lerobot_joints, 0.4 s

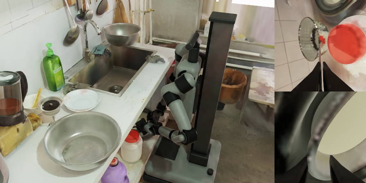R joints -7 18 -52 -37 -44 20 -3, 318 -249 107, 39 -16 -91, 92 13 37, 32. L joints 41 52 -20 -132 -73 8 -13, 298 84 335, 71 -40 -59, -57 16 -80, 4. Camera -237 1417 1618, 31 -77 -56, -93 -37 0
{"right_j1.pos": -6.9, "right_j2.pos": 17.9, "right_j3.pos": -52.4, "right_j4.pos": -37.5, "right_j5.pos": -43.8, "right_j6.pos": 20.0, "right_j7.pos": -3.3, "right_grip.pos": 35, "left_j1.pos": 40.7, "left_j2.pos": 51.7, "left_j3.pos": -20.1, "left_j4.pos": -131.8, "left_j5.pos": -73.5, "left_j6.pos": 7.9, "left_j7.pos": -13.4, "left_grip.pos": 5}

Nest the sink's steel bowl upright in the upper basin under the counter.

{"right_j1.pos": -16.7, "right_j2.pos": 39.6, "right_j3.pos": -79.1, "right_j4.pos": -71.7, "right_j5.pos": -23.8, "right_j6.pos": 37.2, "right_j7.pos": -2.4, "right_grip.pos": 36, "left_j1.pos": 40.7, "left_j2.pos": 51.7, "left_j3.pos": -20.1, "left_j4.pos": -131.8, "left_j5.pos": -73.5, "left_j6.pos": 7.9, "left_j7.pos": -13.4, "left_grip.pos": 0}
